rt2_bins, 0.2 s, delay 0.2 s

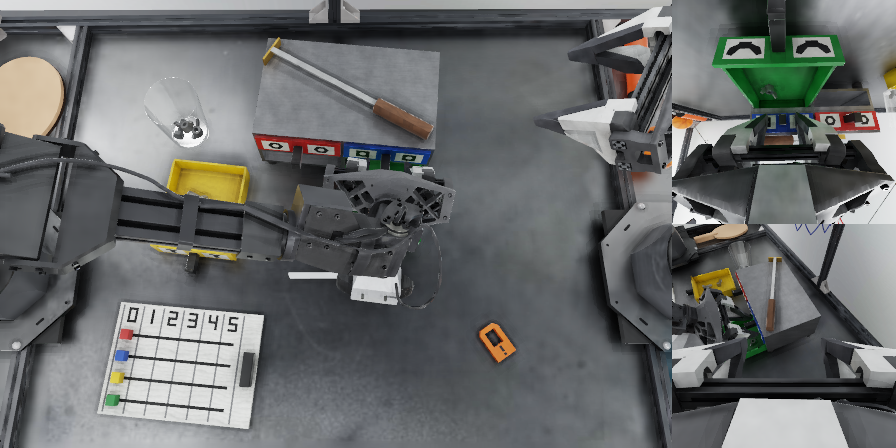R 141 -220 265, 40 68 -62, 87 -50 1, 76. L 134 -63 80, 70 -8 -71, 12 99 1, 46. Camera -127 -1 688, 29 1 -96, 0 -100 -1

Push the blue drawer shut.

0 128 128 128 128 128 128 16 123 128 127 128 128 128 110
